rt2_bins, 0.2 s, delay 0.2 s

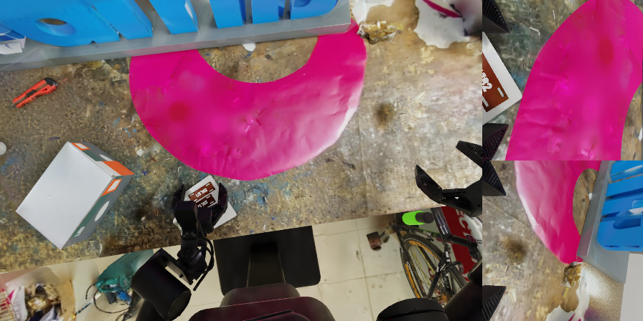R 263 -450 159, 76 30 -58, 36 -93 0, 103. L 266 125 2, 70 -7 -72, -10 -100 1, 103. Camera 297 -47 852, 2 6 -100, -15 -99 -6

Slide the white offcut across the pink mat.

0 128 128 128 128 128 128 0 120 132 128 128 128 128 0
